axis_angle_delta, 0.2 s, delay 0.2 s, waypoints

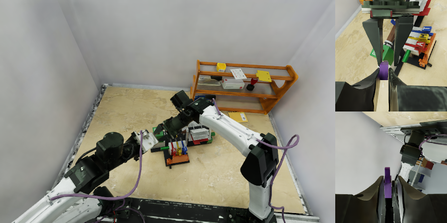R 241 122 217, -23 68 -70, -71 -61 -36, 22. L 216 145 240, 71 -62 -35, -71 -61 -37, 12. Camera -83 53 819, 62 4 -79, 8 -100 2

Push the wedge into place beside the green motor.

right position: 1.5 -3.9 1.9; rotation: -0.48 -0.86 0.19 7.4; gripper: 2.4
left position: 1.6 4.3 -3.1; rotation: 0.18 0.74 -0.64 18.8; gripper: 0.0
